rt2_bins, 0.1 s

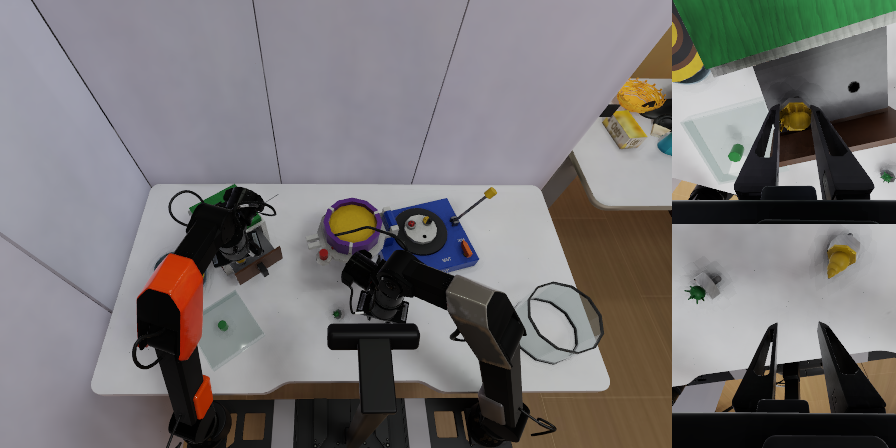R 201 -68 75, 0 4 -100, -26 -97 -3, 32. L 334 256 132, 24 10 -97, 36 -93 0, 24. Camera -81 49 943, 53 -2 -85, -1 -100 2

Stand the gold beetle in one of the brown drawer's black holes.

0 127 132 130 128 127 143 168 128 128 128 128 128 128 255
